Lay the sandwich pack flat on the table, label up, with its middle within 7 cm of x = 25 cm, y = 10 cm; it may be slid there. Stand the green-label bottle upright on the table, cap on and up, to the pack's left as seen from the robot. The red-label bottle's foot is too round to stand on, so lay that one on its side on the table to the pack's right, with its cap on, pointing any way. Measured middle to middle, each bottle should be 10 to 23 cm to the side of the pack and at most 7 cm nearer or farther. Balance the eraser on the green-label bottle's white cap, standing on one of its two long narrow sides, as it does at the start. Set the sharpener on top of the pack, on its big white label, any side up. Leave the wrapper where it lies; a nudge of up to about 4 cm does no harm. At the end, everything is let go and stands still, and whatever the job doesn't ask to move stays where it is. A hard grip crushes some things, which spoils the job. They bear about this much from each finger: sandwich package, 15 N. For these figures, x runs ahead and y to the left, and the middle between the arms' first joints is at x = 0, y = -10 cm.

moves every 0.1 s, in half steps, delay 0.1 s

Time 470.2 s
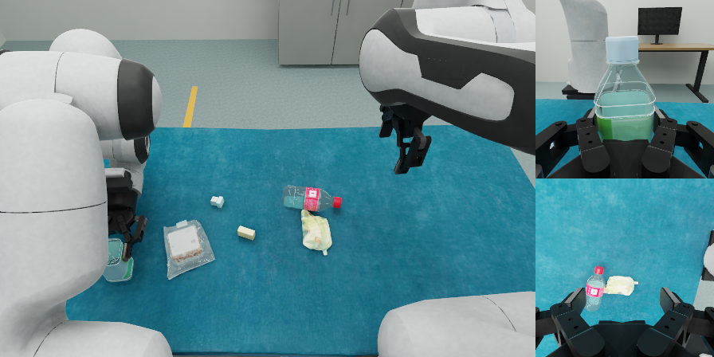C551 R556618359500600503510503400085e565535240 L408675334505517402400501495055e435567338

L488498514
L492498513
L495498509
L498498504
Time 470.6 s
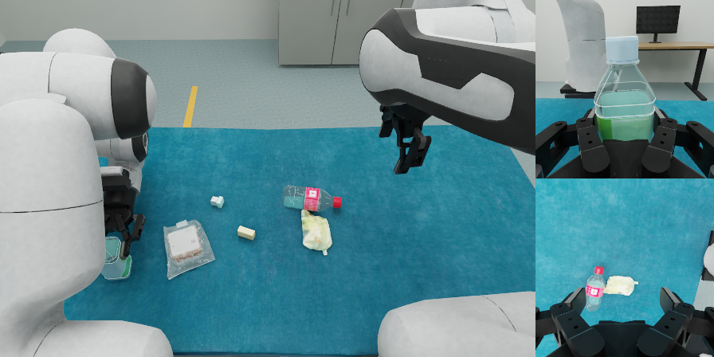C551 R556618359500600503510503400085e565535240 L407675336504518402400500496055e433567338

hold
hold
hold
hold
